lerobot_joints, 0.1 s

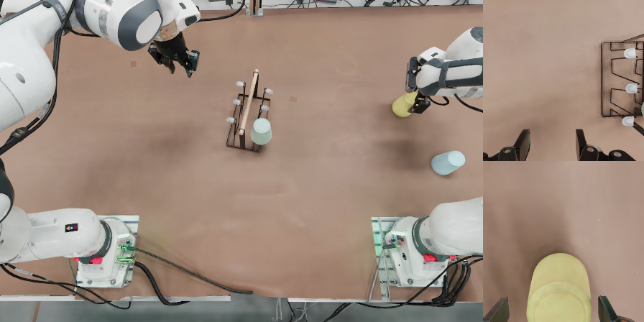R joints -9 11 1 -139 -1 151 -83, 489 -581 67, 1 0 -100, 97 -23 1, 84. L joints 9 -1 -40 -113 -2 112 -18, 465 225 320, 0 0 -100, -23 -97 0, 46. Camera -42 32 1050, 30 2 -95, -1 -100 -3
{"right_j1.pos": -8.6, "right_j2.pos": 11.0, "right_j3.pos": 1.4, "right_j4.pos": -139.2, "right_j5.pos": -0.6, "right_j6.pos": 151.4, "right_j7.pos": -83.4, "right_grip.pos": 99, "left_j1.pos": 8.9, "left_j2.pos": -1.4, "left_j3.pos": -40.5, "left_j4.pos": -112.6, "left_j5.pos": -1.9, "left_j6.pos": 112.3, "left_j7.pos": -18.2, "left_grip.pos": 55}

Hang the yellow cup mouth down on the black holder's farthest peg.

{"right_j1.pos": -8.5, "right_j2.pos": 12.2, "right_j3.pos": 1.5, "right_j4.pos": -138.0, "right_j5.pos": -1.7, "right_j6.pos": 151.2, "right_j7.pos": -82.5, "right_grip.pos": 100, "left_j1.pos": 8.9, "left_j2.pos": -1.4, "left_j3.pos": -40.5, "left_j4.pos": -112.6, "left_j5.pos": -1.9, "left_j6.pos": 112.3, "left_j7.pos": -18.2, "left_grip.pos": 55}
